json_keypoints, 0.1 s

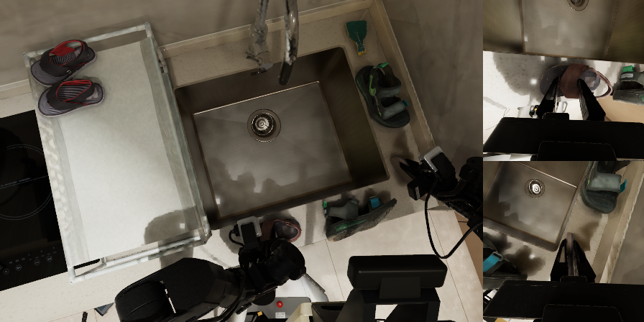R 392 -242 274, 59 33 -74, 55 -83 7, 10. L 228 110 249, 48 -16 -86, 26 -91 32, 32. Camera 295 194 1054, 14 -3 -99, -2 -100 3
{"right": {"points": [321.5, -281.6, 362.3, 384.2, -229.7, 272.9, 400.8, -254.7, 275.0]}, "left": {"points": [169.6, 129.4, 352.0, 234.5, 86.3, 257.1, 221.0, 133.8, 240.6]}}

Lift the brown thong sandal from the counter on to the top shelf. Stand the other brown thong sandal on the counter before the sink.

{"right": {"points": [321.5, -281.6, 362.3, 387.0, -233.9, 273.2, 398.0, -250.5, 274.6]}, "left": {"points": [170.2, 130.1, 353.9, 231.3, 100.9, 254.3, 226.1, 119.1, 247.8]}}
